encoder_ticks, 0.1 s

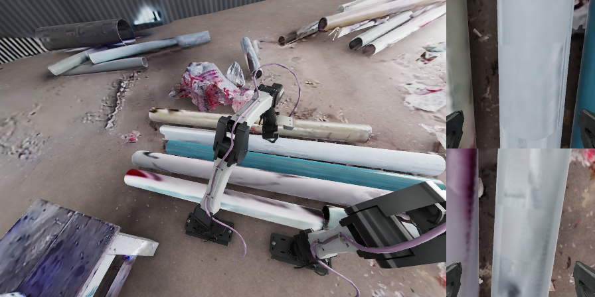R joints -65 95 71 -53 5 21, 135 -489 127, 2 -24 -97, -100 -6 -1, 90. L joints -21 135 129 -75 12 67, 453 -37 129, 8 -26 -96, -100 -3 -7, 90. Camera -80 1 733, 54 24 -81, 24 -96 -12
1309,3124,2857,1443,2102,2290,90,1810,3584,3519,1199,2185,2810,90

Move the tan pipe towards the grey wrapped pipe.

1298,3151,2882,1446,2121,2318,90,1804,3594,3531,1177,2200,2818,90
